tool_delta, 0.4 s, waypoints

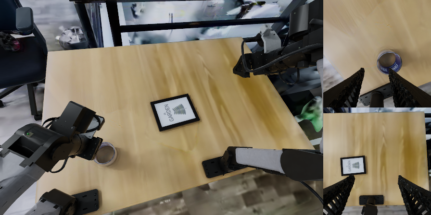R 341 376 355, -10 89 45, 98 1 21, 94. L -181 559 129, 2 97 24, 95 6 -31, 55. Camera 678, 11 89 45, 99 -12 0

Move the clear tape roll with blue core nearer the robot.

done
